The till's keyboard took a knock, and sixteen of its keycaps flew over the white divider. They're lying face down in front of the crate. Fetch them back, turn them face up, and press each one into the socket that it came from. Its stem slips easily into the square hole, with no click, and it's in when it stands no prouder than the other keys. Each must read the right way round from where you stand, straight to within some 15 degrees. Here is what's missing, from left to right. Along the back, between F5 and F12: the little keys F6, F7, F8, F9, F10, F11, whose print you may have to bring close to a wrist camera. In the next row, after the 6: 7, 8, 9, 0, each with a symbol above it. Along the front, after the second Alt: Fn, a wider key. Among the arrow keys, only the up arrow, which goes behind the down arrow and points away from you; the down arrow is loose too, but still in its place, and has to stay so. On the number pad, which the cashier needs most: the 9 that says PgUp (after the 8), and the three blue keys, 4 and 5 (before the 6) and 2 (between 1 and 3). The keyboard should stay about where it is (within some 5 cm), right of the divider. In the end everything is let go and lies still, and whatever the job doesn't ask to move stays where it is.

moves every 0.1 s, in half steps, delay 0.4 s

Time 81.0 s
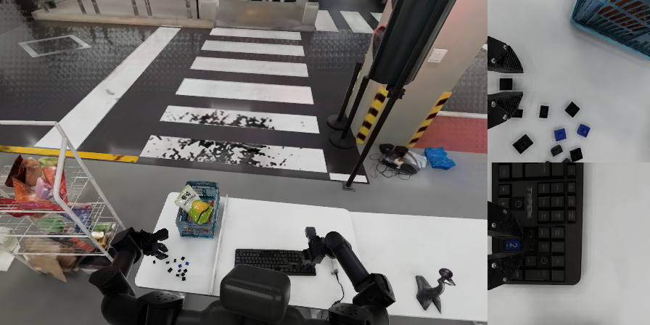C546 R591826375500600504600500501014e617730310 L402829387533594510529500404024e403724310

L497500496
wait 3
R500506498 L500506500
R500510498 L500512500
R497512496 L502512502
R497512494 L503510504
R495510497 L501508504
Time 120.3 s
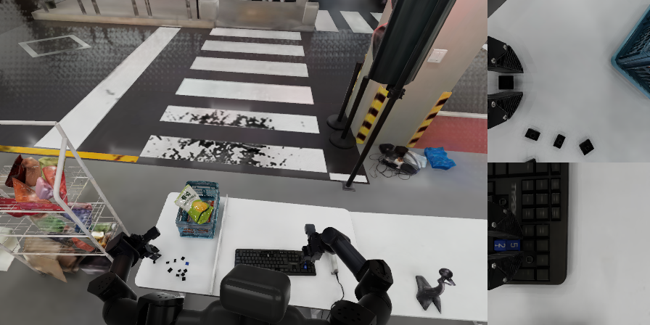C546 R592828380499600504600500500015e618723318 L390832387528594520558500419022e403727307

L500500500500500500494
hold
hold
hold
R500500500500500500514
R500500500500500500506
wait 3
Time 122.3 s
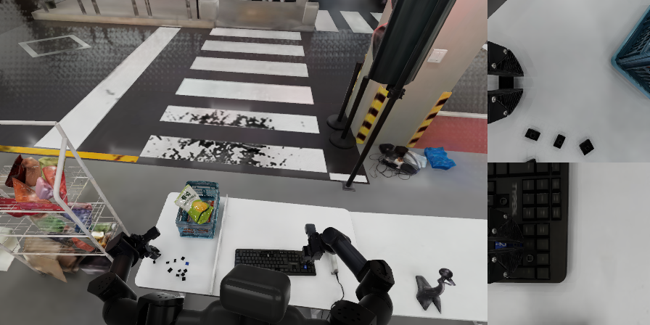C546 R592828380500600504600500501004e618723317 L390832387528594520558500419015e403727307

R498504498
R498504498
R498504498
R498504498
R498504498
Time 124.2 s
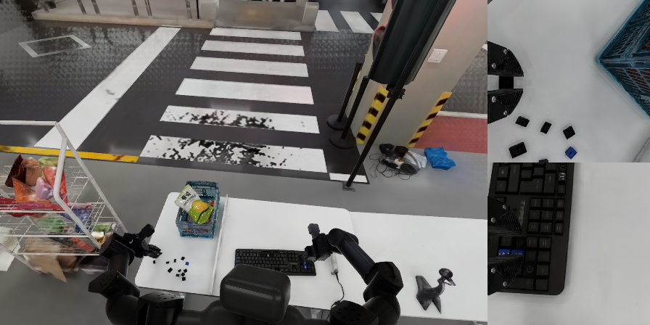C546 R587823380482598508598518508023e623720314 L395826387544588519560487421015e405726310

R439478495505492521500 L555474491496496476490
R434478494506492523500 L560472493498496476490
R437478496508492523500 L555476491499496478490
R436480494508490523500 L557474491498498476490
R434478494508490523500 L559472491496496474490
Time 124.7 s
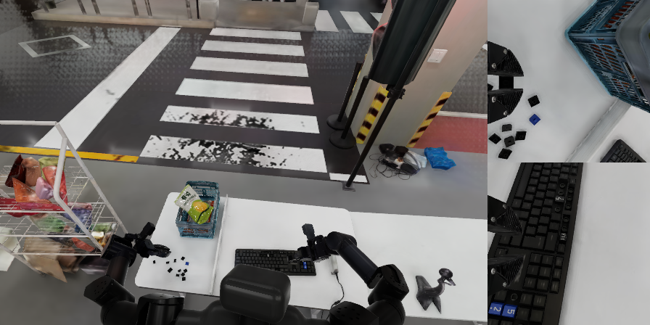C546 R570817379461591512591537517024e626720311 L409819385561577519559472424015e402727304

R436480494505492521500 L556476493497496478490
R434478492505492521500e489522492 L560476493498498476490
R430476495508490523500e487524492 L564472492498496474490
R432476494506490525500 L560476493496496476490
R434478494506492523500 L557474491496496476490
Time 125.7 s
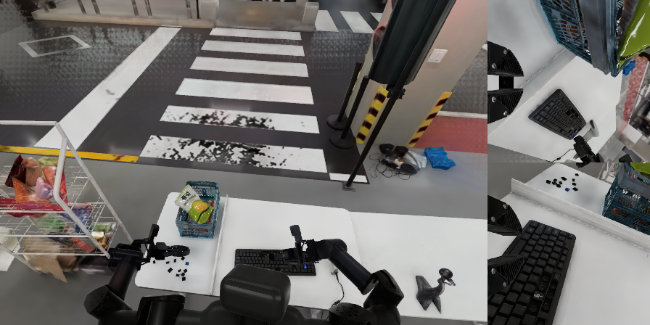C546 R537806376426566512565567537024e623726308 L438805382587545522546446430015e402731296

R436478492505490521500 L556468493498496476490
R435474496506490523500 L558466493498496474490
R438476493505492521500 L555470491498496476490
R440476493505492521500 L555468491496496476490
R436472494506492523500 L556464493496496474490
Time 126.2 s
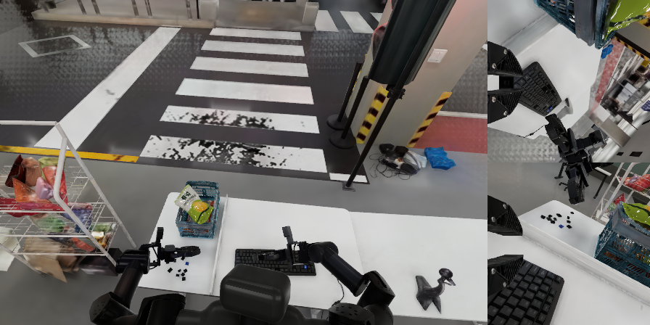C546 R520800374413548509546576546024e618731309 L453797380593526525536435433015e405735292

R441474495506492523500 L554466494498496476490
R432464492506490527500 L559458491498496472490
R422454492509488531500 L565444490497494468490
R424436492509486533500 L565432490496494464490
R437428496509488533500e445520511 L555424491496494464490
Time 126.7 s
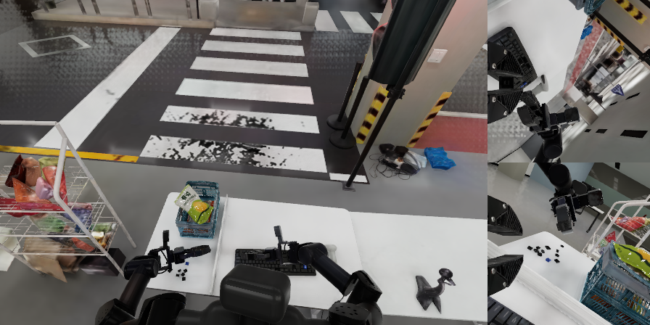C546 R504792373404528503525580554024e610735311 L467789379596506528523427436015e409740288

R466454503507494519500e466514505 L530454495499496480490
R487484506501500506500 L510486496499500494490
R503502506
hold
hold
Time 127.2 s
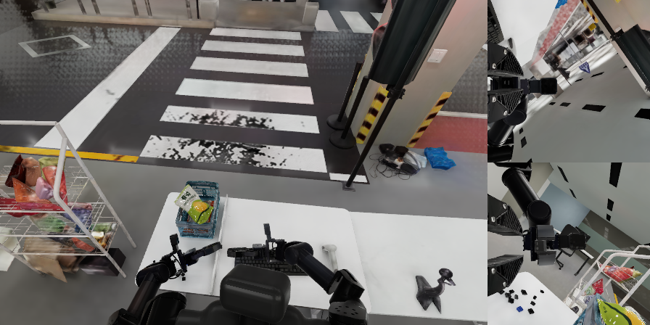C546 R488778370400502493497579561024e599740314 L481774377592480533505421439015e414745282

hold
R499498504514500502500 L500500500486500498490
R497496505531500501500 L500502500471500498490
R496496501535500503500 L499504496465500499490
R495496497535498503500 L499504494465500497490
R496498499535500503500 L499504494465502497490
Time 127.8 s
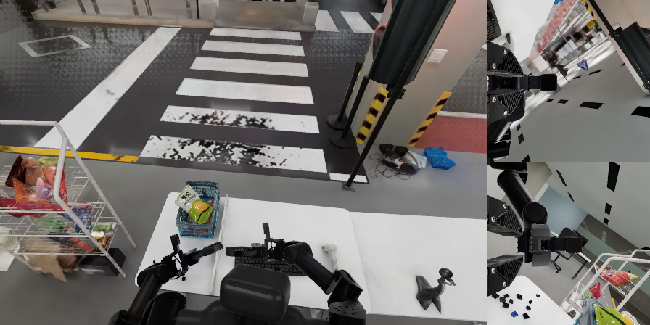C546 R487777371400501494496577563024e598741314 L482773377592479534503419441015e414745281

R496496499533500503500 L499504496465502499490
R493496495533498503500 L499504496465500499490
R493496497535498503500 L499502496467500497490
R494498499535500505500 L499504494465500497490
R496500501535500503500 L497506496465500499490
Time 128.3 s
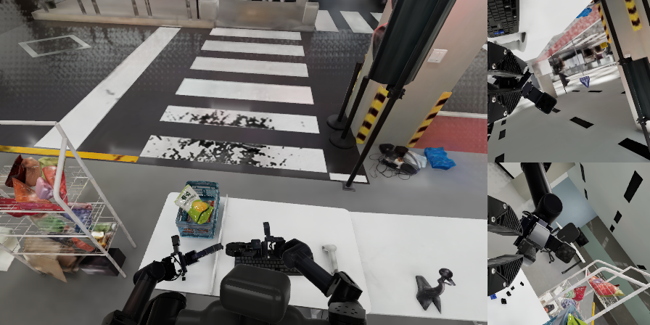C546 R487776373400501494496554584024e598742313 L482774376592489539502405469015e411743280

R496500499533500503500 L497506496467500499490
R496496501533500503500 L498506498465500497490
R490500498518498501500 L498504498480500499490
R486502498 L498504498
R487500496 L500504498
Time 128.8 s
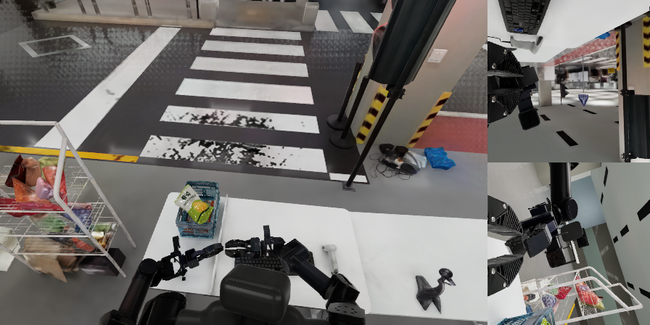C546 R486775373400501494495524597024e596743312 L482775375591500540500400501015e410742281

R490498498 L502504498
R490500498
R491500497
R496500499
R498500500500500500484
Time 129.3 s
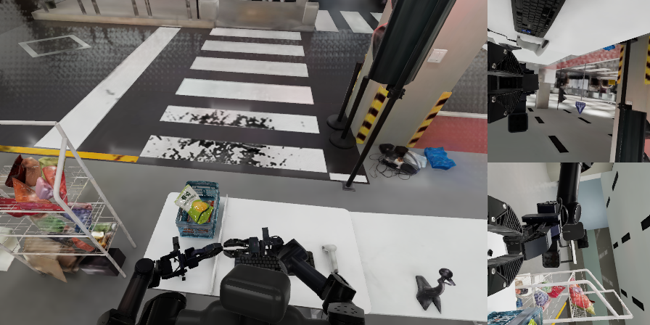C546 R484775373400501494494513599024e593744312 L481776375591504540499401512015e409741281

R498500498500500500484
R498500498500500500488
R498500498500500500495
R498500498500500500495
R498500498500500500495
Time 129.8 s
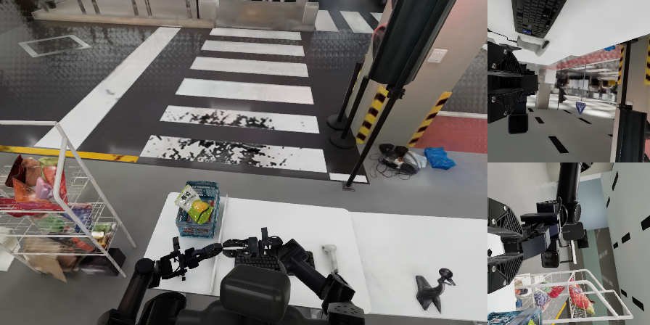C546 R483775373400501494494513599017e593744312 L481776375591504540499401513015e409741281

R500500498500500500504
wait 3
R500498498500500502490 L500500500500500500514
R500498500 L498500500500500500510
R514500502492510489490 L484500499504506514507
R529502506482520478490 L469500497510512527500
R554504506482520478504 L445504500513514532500
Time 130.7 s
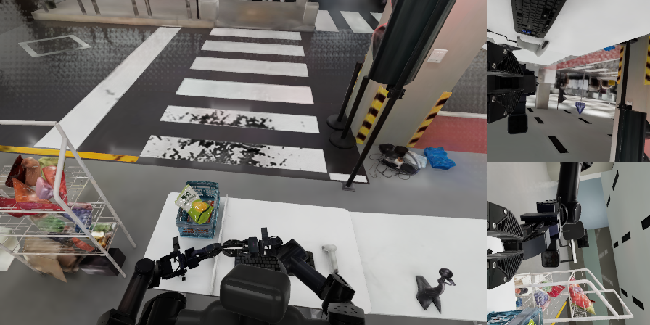C546 R483775373400501494494513599014e594744312 L481776375591504540499401513016e409741282

R561506503485516480500 L432508503513512530500
R554510508489514483490 L442508503509508521500
R550512510490514485490 L443516501507508521500
R555522514485518482504 L437528498508510525500
R551522514487514484500 L444520503509506521500
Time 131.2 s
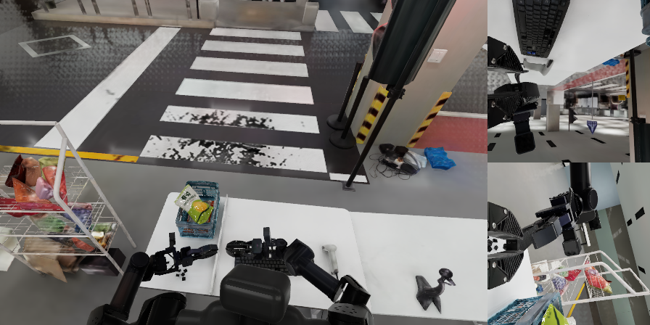C546 R490777374401514505509524597014e605740309 L474778373593519533518402506023e404736284

R549522513488514486490 L449524500509508521500
R553530518485518482490 L443534497510510525500
R549526517489516483504 L450524502507508521500
R545524517490514485500 L451526500507508521500
R549530519485516482490 L443536499510510527500
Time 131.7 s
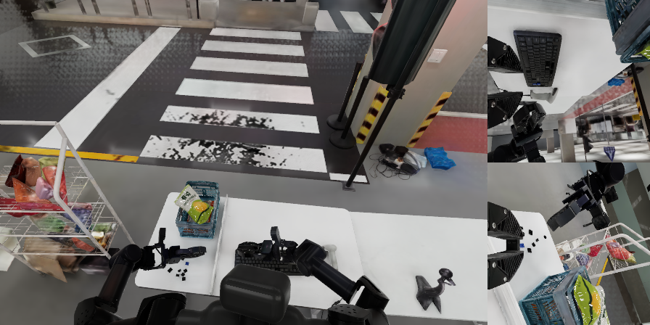C546 R502782377406530516525533591014e616735305 L460784372590534528537407496023e398728287

R546528519489516483490 L453530499510508523500
R544526519490516485504e505496495 L457530499507508521500
R549536519485518482500 L449540496508510525500
R543530518487514484490 L453532499507510521500
R544530519489514483490 L455532499509510521500
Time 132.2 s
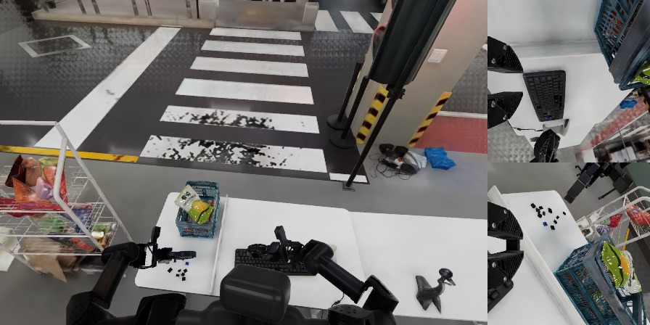C546 R514791380415546524543538582014e621731304 L447793371583551524555418486023e394722288

R550536524487518482504 L447542500510510525500
R542532520488516486500 L457536497507508519500
R538532520488516486490 L459536496507508519500
R544540521487518482490 L449544498510510527500
R538532520489516483504 L457538497507508521500
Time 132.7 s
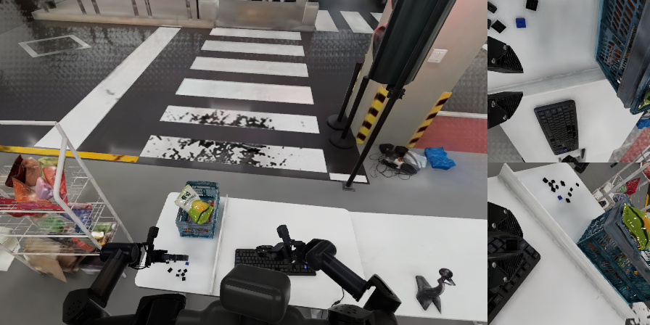C546 R525800383427562528560539570014e622730304 L435803371573566521569432474023e392719288

R538534520488516486500 L463540496507508521500
R538540520485516484490 L455546497508510525500
R538538520487516484490 L463542494507510519500
R529530518487518484504 L469534497507510521500
R526528514487518482500 L474532500510510525500
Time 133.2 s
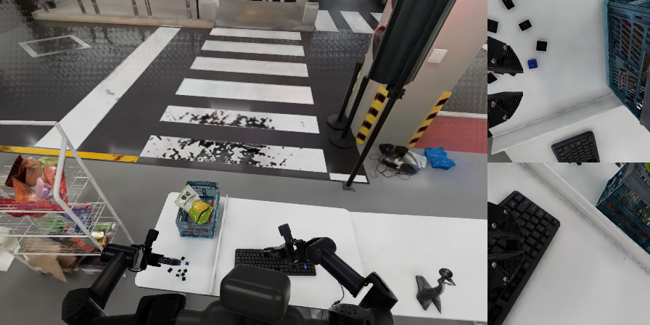C546 R535810386441575529574537556014e619731307 L424813370560577521578449464023e391718288

R516520514490514485490 L486522498507508519500
R514516514487518484490e459516521 L488518498508510523500
R514516512483520480504e451518524 L484516500511512529500
R503508508488514490500 L496510499507510519500
R507506509488516486500 L497508496507510519500
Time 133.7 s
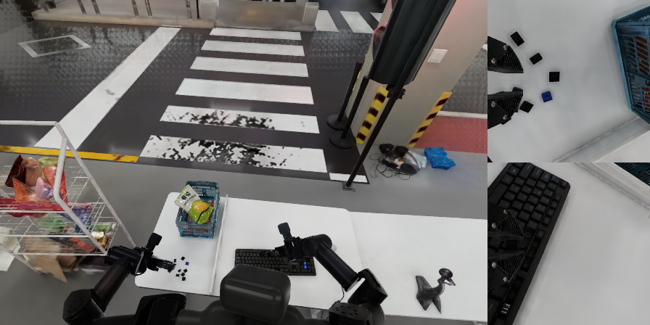C546 R543819388458587526586530540013e613733312 L416823369545587522583469454023e391718287

R513510508482522478490 L490510500511512529500
R497502509490514489490 L497506496507510519500
R503504508490516487504 L501506496503506508500
R513510504482522478500 L492508501503502508500
R501508504478524477500 L494508501
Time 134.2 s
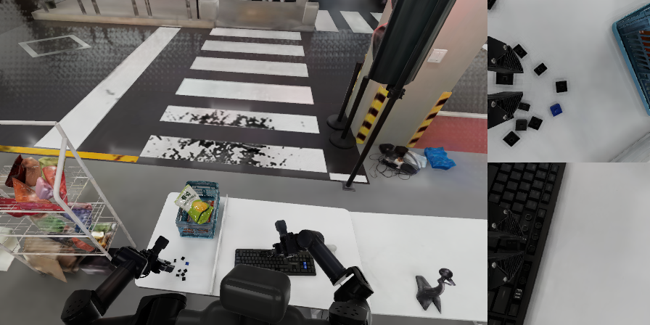C546 R546823389476595519595519524013e603736317 L413827369527593526583492445023e391718285

R505506507480524477490 L498508500
R503502506488516488490 L496504501
R501500504497506496504
R507500505
hold
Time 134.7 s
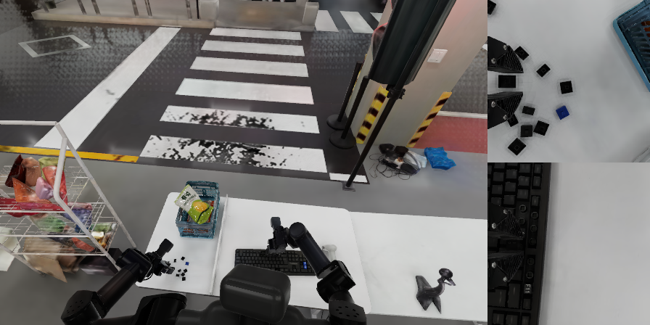C546 R547825389496600507600504506013e590736324 L412829368520594528581500442023e391718284

R502502502500502500490
R502500502
R502500500500502500504
hold
hold
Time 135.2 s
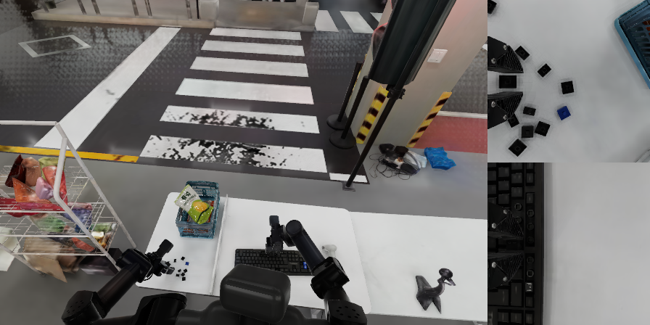C546 R547825390500600504600500502013e585735326 L412829368520594528581500442023e391718284

R500500500500500500490
hold
R500504502500500500504 L500506500
R500510502 L500512500
R500508500 L502512500
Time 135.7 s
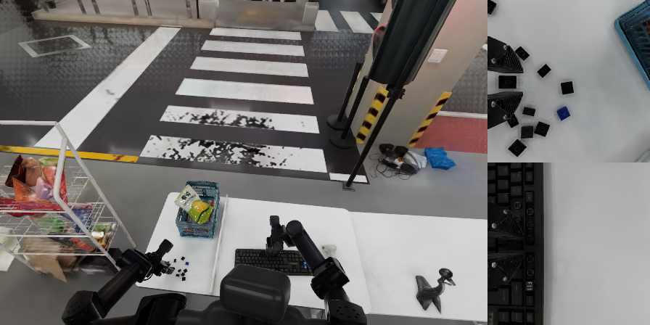C546 R547825389500600504600500501013e585735326 L412829369520594528581500442023e391718284

R500506500 L504510499
R500506500500500500490 L504510501
R500504500500500500504 L504508499
Re505492505 L504504499
Re505492505
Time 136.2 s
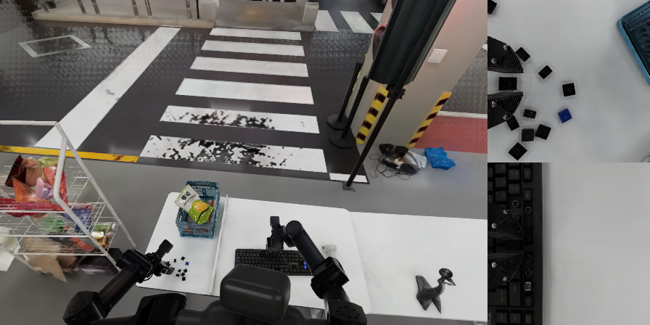C546 R547827390500600504600500500013e585735326 L412831369520594528582500442023e391719285

R504500501500498498490
L504502497
R498498500500500500504 L504502497
R500500500
hold
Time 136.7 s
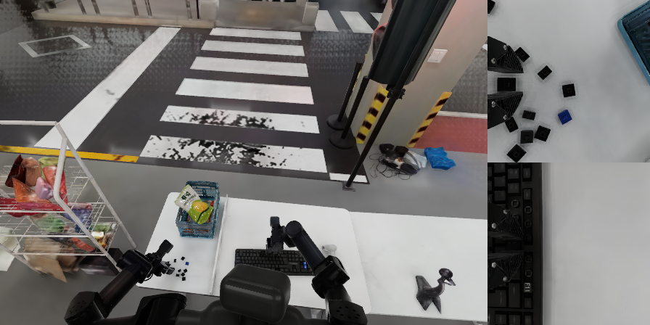C546 R547828389500600504600500500013e585734327 L412832369520594528582500442023e392720285

hold
R500500500500500500490
R500500502500500500504
hold
hold
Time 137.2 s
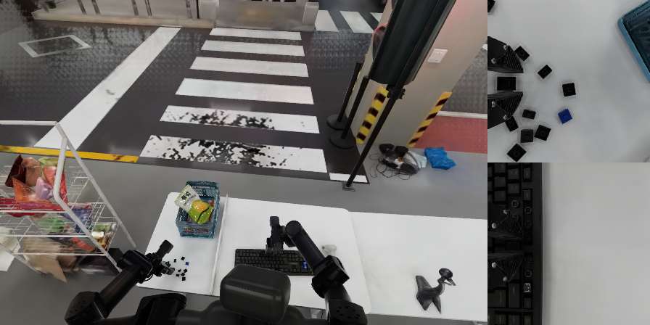C546 R547827389500600504600500501013e585734327 L412832369520594528582500442023e392720285

hold
hold
R498500500500500500514 L500500500500502500485
R498500500500500500507 L500500500500502500485
L498500500500500500489
L498498502500500500494
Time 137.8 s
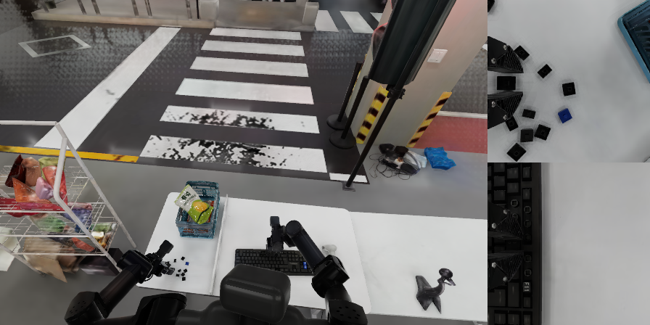C546 R547827390500600504600500501013e585734327 L412832369520594528581500442023e392720285

L498498502500500500494
L498500500500500500494
R500496500
R500490500
R498492500500500502486
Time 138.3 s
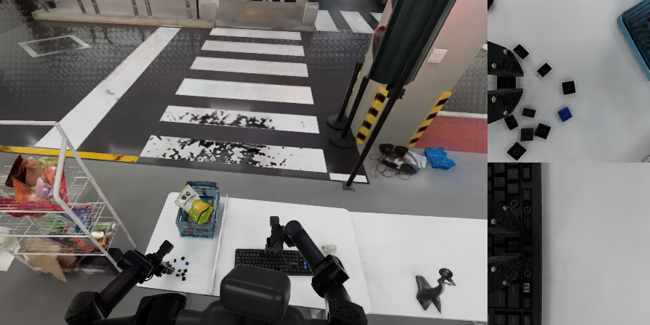C546 R547827390500600504600500501020e585734327 L412832369521594528581500441015e392720285

R500498498500500502486
R501506496500500500490
R502508498
R502510498
R500508498e505492507
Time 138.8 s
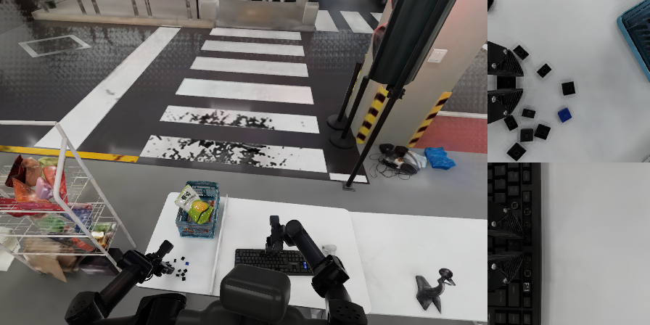C546 R547826390500600504600500501012e585734327 L412832369521594528581500441015e392720285

R498504498e505490507
R506504499
R506502499
R506502497
R506502497
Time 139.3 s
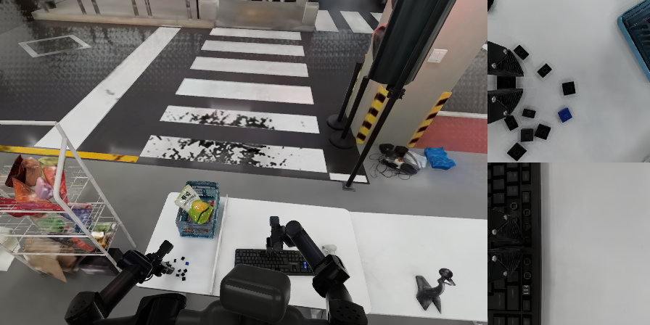C546 R546827390499600504600501500003e586733327 L412832369521594528581500441015e392720285

R502502498
hold
hold
R498488498502494514526 L504484501500500486490
R493476497507488529526 L510470502502500471490
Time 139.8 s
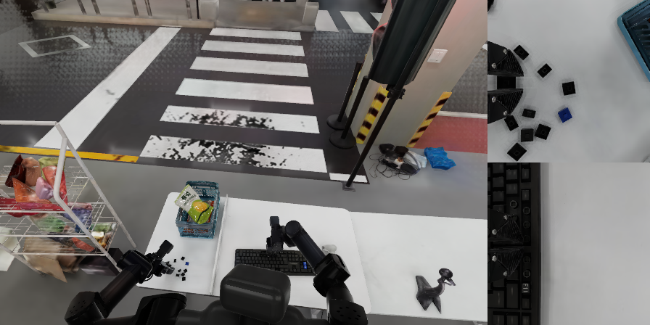C546 R547828390500600505600500501003e587733327 L412832369521594528581500441015e392720285

R481466495511488531520 L520460511503498469490
R458464488511490529507 L542460510502498471490
R451472487508490523500 L542466510501498478490
R456474489508492523500 L547466513503500477490
R447472486508490527500 L559464515504500473490
R457478486505492521500 L549472513503498477490
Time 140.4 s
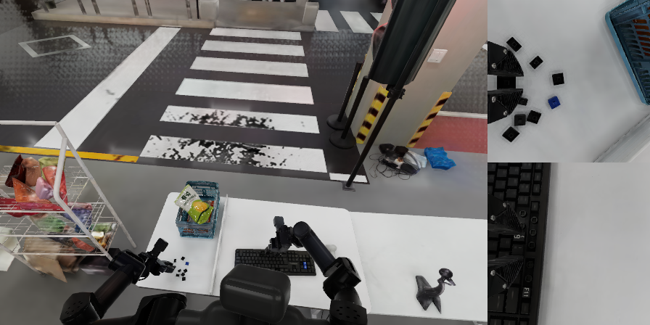C546 R544823389482598508598518508027e596733324 L417826369538588528580485441015e391717284

R455478487507490521500 L548472511501498478490
R447474486510490527500 L557466513502498473490
R457480486507492521500 L551470514503500477490
R457480486505492521500 L549470515503500477490
R445474486508490527500 L559464515502498471490
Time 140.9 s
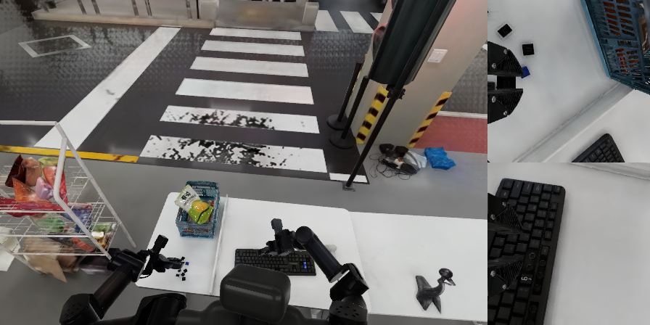C546 R532818385461591511591537517028e601736319 L429818371555578529575469442015e391718283

R455480485507490521500 L549470515503498477490
R457482482505490521500 L547468515503498477490
R447476484508490525500 L557460515504498473490
R457482484507492521500 L551468514503498477490
R454480481505490521500 L549468515503500477490
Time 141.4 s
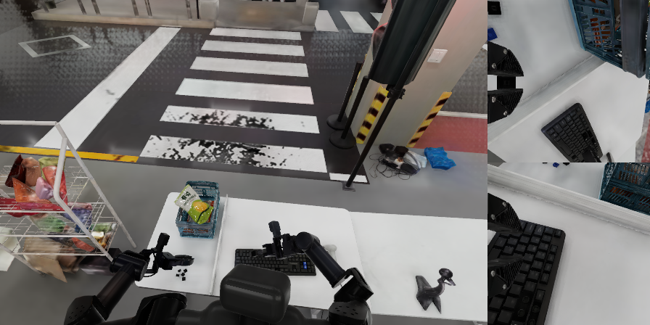C546 R520813381441580513580554527028e604737315 L443811373571564530566453442015e393722283

R451476481508490525500 L557462515502500471490
R455478485507492521500 L548470511502498475490
R454480481505490521500 L548470511503498477490
R447472484508490527500 L556462511502500473490
R455478485505492521500 L551466512501500478490
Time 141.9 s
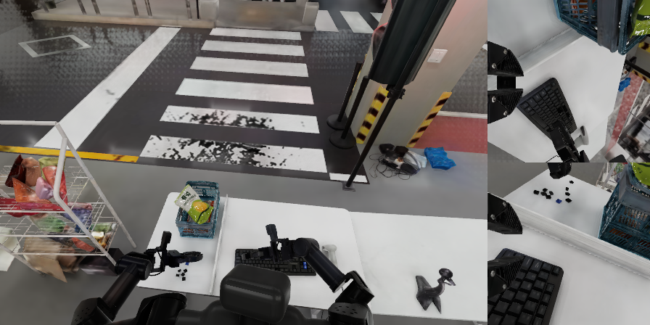C546 R508807377425565512564567537028e605739312 L456802376583547531555441441015e396727283

R456478481505490521500 L547466513501498478490
R451470483508490527500 L554460512502498471490e533534501
R457476484505492521500e478516491 L548466511502500475490e531532501
R459476484505492521500 L545464513503500477490
R451462487508490527500 L549454515502498473490
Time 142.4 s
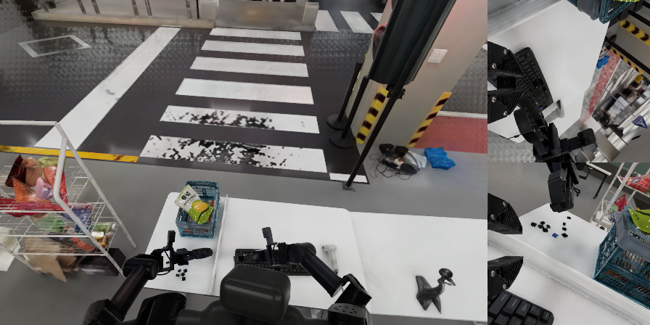C546 R497802373413548509546576546028e603741310 L468794378591528532542431441015e402733284

R460472488507492521500 L544460511500498476490
R457466484506490523500 L546456511502500473490
R451452483509488531500 L555442514503500467490
R451440485510486535500 L558428511502498463490
R460434488510486535500 L548422511502498463490
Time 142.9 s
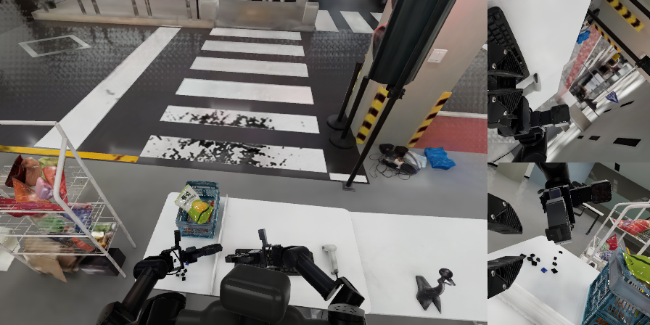C546 R486795369404528503525580554028e598744309 L481785380594507533526424440015e409740285

R479460497507494519500 L525450506503500479490
R492486501 L509482505
L500494502
R498496502 L500496502
R498496502 L498496502
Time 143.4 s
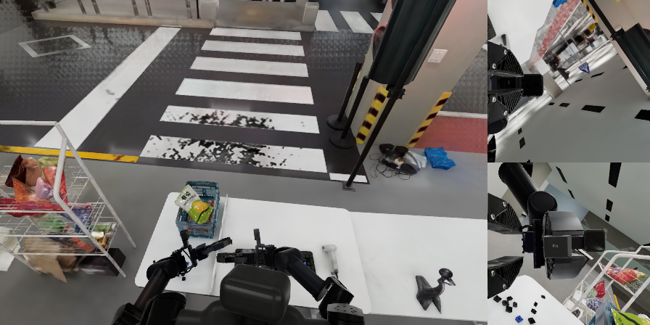C546 R476782365400501494497579561028e590746310 L493770382592480533505421439015e416746286

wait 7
R512500500514500500500 L490500500484500499490
R523500503531500501500 L477502497469500499490
R533502501535500503500 L467504495465500499490
R534504497533498501500 L465506493465500497490
R535502501533500501500 L464508491465500497490
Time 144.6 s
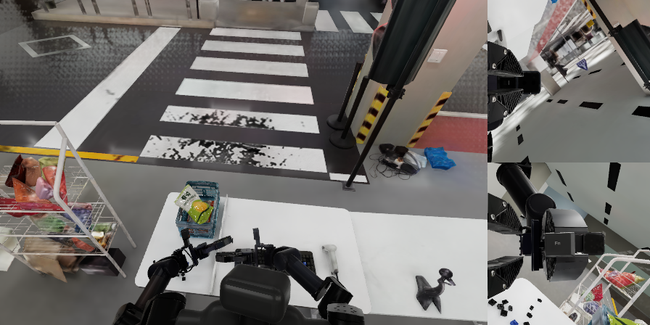C546 R475781366400500494496577563028e590746310 L493769382592479533503420441015e416746286

R533498505535500503500 L464512489465500499490
R530496508533500503500 L466516487464500500490
R528494512533500501500 L469518485464500500490
R519488517535500501500 L477524479465500499490
R510484523533500501500 L484526476467500499490
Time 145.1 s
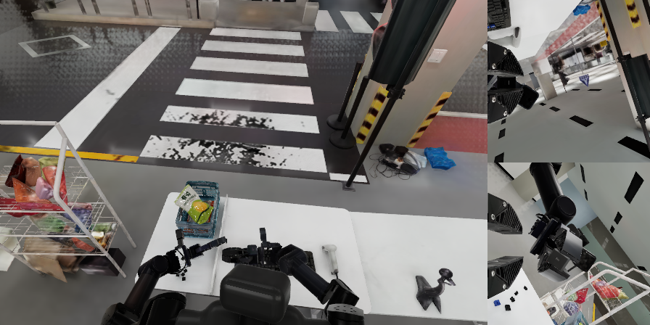C546 R483780368400500494495553584028e595746308 L485769381592488538501405468015e410742285

R503488518518500501500 L491520483478500499490
R494492511516500501500 L500516488482498499490
R489496508518500501500 L508514489480498499490
R487494506518500501500 L512514486480500499490
R491498505514500502500 L511510490486502498490
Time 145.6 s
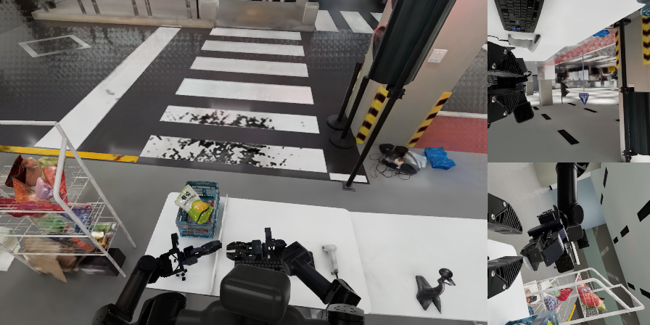C546 R487776371400501494494527596028e596745309 L480773377592499540500400497015e406738283

R490500502506500501500 L507508493492502499490
R488502498 L504506497
R490504500 L502504498
R491502497 L502504498
R493504497 L502504498
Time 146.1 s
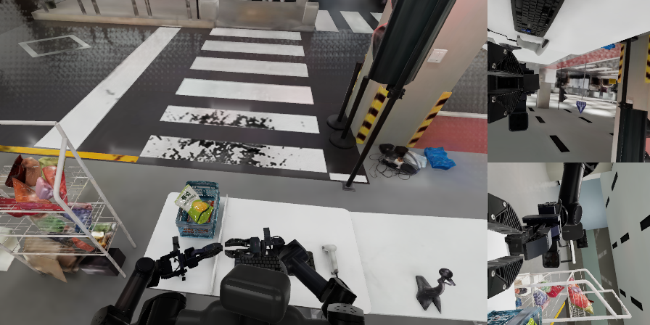C546 R485774373400500494494512599028e593745310 L481776375592504540499401512015e406738282

R496504499 L502504498
R498504498
R500504498500500498483
R500502498500500498483
R500502498500500500487
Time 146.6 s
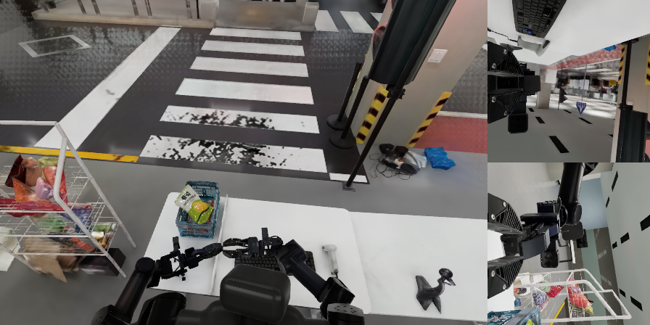C546 R483774373400500494494512599028e591746310 L481776375592504540499401513015e406738283

R502502500498500500493
R500502500498500500493
R500502500500500500493
hold
hold
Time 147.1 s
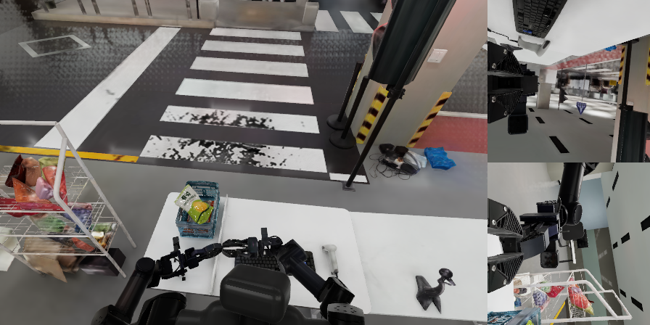C546 R482775373400500494494512599019e591746310 L482776375592504540499401513015e406738283

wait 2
R502500500 L498500500500500500514
L498498500500500500510
R514502502493508491490 L484500499508508511507
R523502503485516482490 L469500497516516522500
R542502497485518480490 L446502502518516525500
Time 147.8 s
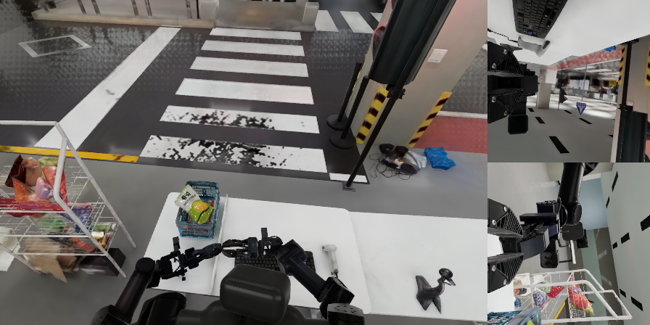C546 R483775373400500494494512599019e592745310 L482776375592504540499401513016e406738283

R550500494485514482490 L434508502516516524500
R544502495490510487490 L444508503511512519500
R542506497490512487490 L446512504511512519500
R546516497486514486490 L439522501513514520500
R542514497490512487490 L444516505511512517500
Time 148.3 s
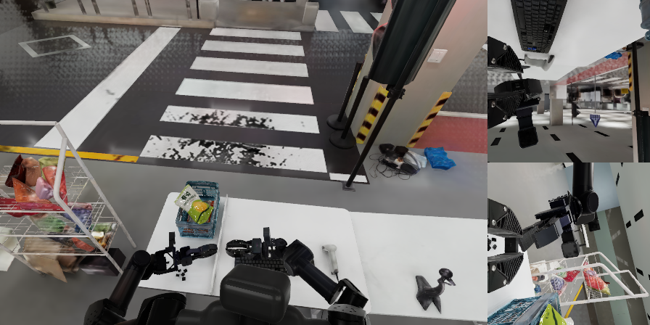C546 R489777374401512505507522597019e603743307 L474778374594514531514401503024e402733287

R540514498490512487490 L448518506511512517500
R544520497487514484490 L440526503513514520500
R540518498490512485490 L446520506511512519500
R538516496490512487490 L448522504511512519500
R544524497486514486490 L442528505513514520500
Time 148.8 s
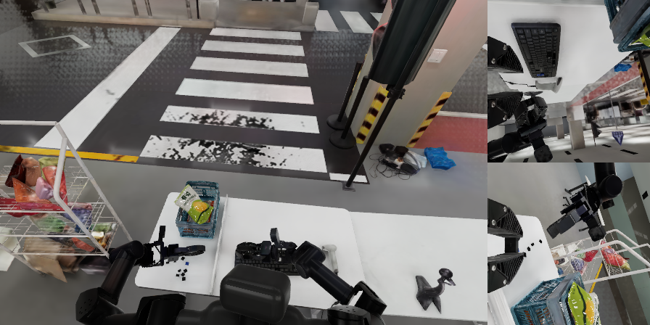C546 R500780374404526514522530593019e614738302 L460782374594526523529405490024e397726293

R540522498488512488490 L446524504511510519500
R536520498490512485490 L448524506511512517500
R542526495487514484490 L440530503513514520500
R536520496490512487490 L450524506511510519500
R536524496490512487490 L448526504511512519500
